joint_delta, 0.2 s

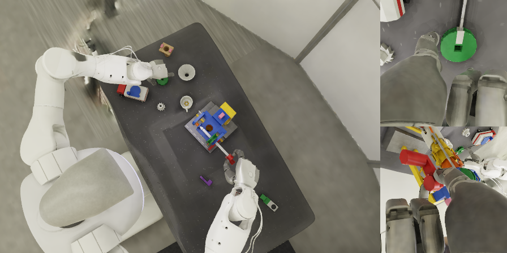R joints 112 -51 -25 86 -63 14 4, 538 -127 275, -7 49 -87, -98 -17 -2, 17, tips -45 -85 192, -44 -111 194, -23 -77 97, -4 -81 91, 15 -88 82. L joints 103 -59 -48 85 -93 3 -13, 481 383 37, 0 18 -98, 100 4 0, 75, tips -54 56 200, -53 145 199, -21 75 100, -1 76 94, 18 83 84. Camera 385 -87 1322, 8 14 -99, 87 -50 0

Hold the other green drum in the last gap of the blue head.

R500500500500500500500483t500501500i500501500 L493503500494501494502503t500501500
